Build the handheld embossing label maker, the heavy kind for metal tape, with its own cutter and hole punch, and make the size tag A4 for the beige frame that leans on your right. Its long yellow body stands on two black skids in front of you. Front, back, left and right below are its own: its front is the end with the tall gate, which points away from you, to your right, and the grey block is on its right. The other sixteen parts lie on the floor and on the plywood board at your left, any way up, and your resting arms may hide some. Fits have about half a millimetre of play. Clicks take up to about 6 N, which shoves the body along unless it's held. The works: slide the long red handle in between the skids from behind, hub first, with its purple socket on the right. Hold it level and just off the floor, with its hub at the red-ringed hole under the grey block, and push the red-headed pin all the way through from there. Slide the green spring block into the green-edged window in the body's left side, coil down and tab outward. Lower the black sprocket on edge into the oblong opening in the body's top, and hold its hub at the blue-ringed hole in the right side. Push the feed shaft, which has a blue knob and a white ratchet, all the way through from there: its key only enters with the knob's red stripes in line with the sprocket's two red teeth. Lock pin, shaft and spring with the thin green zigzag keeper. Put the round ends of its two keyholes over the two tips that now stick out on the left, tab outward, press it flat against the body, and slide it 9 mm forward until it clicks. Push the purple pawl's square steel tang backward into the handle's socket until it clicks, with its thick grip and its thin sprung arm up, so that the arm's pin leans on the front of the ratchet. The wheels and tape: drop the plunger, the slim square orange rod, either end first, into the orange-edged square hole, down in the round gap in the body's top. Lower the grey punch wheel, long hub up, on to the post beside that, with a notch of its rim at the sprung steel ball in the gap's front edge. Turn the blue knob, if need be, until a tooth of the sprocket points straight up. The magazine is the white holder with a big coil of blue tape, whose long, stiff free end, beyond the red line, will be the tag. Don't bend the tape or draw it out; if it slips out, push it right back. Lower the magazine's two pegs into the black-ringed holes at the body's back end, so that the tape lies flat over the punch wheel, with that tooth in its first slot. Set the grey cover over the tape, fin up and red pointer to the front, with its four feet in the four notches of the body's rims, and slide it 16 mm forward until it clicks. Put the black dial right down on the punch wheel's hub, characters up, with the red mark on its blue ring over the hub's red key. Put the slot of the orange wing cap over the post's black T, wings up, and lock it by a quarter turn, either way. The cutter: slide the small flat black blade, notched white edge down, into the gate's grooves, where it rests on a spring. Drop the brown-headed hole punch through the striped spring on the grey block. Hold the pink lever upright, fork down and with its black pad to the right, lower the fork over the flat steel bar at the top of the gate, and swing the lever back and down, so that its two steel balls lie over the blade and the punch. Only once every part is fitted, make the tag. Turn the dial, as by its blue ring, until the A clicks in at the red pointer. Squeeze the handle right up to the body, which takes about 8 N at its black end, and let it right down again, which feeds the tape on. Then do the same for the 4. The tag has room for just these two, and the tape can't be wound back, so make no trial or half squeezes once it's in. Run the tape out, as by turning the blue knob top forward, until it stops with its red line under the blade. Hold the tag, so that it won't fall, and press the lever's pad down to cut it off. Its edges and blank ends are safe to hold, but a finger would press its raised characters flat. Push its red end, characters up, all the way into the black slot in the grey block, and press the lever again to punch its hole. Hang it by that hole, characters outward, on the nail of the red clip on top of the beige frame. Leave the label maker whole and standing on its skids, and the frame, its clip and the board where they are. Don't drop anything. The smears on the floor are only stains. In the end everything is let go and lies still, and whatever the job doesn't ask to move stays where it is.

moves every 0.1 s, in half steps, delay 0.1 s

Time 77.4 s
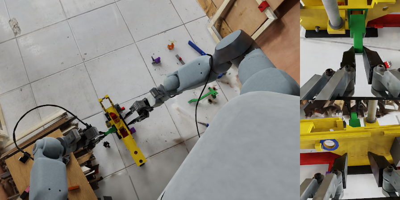C571 R470784318424548457450498586032e573671349 L450782304554576536555501416012e437674211

R491496497e507510490 L516500509
R496498502e508508491 L511500505
R497498497 L509500503
R497498497 L509500503
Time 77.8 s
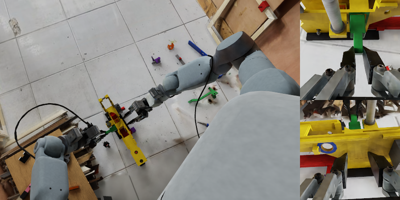C571 R469784318424548457450497586032e573672348 L451782305553576536555501416012e437675212

R497498497 L509500503
R497498497 L509500503
R497498497 L509500503
R497498497 L507500501
R497498497 L507500501
L506500503
L506500503
L503498500
L498498496500500497490
L497498494
L493500493
L490500493
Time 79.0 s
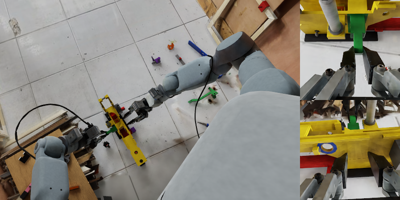C571 R468784317424548457450497587032e573672348 L452782305555576536555501416012e437675212

L491500495
L493500496
L493498496
L491500495
L493500496
L494500497
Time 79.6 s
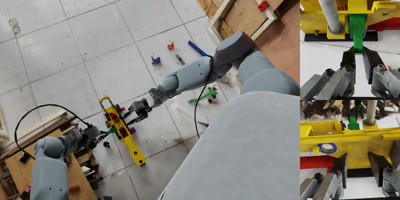C571 R468784317423548457450497586032e573672348 L452782305555576536555500416012e437675211

L494498497
L494498497
L496500499
L496500499
L496500499
L496500499
L496500499
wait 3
L497498500
L497498500501502499490
L500498503
L503500506
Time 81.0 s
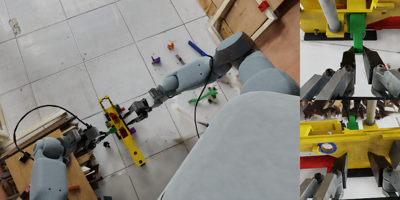C571 R468784317423548457450497586032e573672348 L451782304555575536554500416012e437675212

L507498510
L509498508
L507498507
L506500505
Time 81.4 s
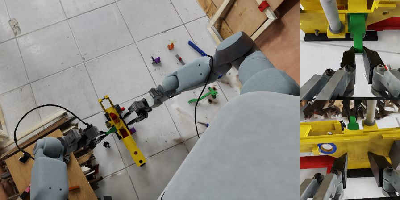C571 R468784317423548457450497586032e573672348 L452782304555575536554500416012e437675212

L504500504
L504498504
L503498503
L503498503
L504498504
L504498504
L503500503
L503500503
L503500503
L503500503
L503500503
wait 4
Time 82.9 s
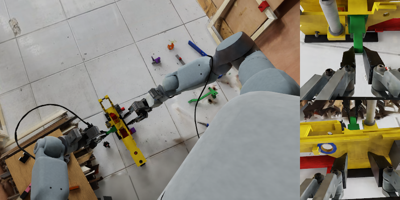C571 R468784317423548457450497586032e573672348 L452782305555575536554500416012e437675212

hold
L509498505
L517498511
L516498509
L516498509
L514498508
